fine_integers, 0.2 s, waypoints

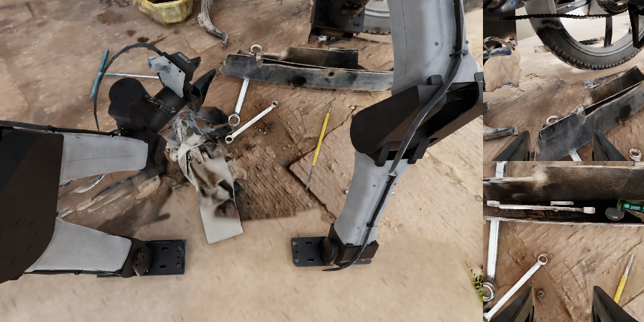R 486 -207 242, 34 5 -94, -11 -99 -9, 40. L 412 71 230, 77 -64 5, -63 -76 -16, 42. Camera 55 1 598, 33 -3 -94, -3 -100 2
48616,-20670,24163,-30229,1825,-5258,4029,41245,7099,22977,17570,-8030,19635,4236

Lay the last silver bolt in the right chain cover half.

48622,-20674,24393,-30174,1777,-5386,4129,41251,7097,22981,17569,-8030,19634,4257
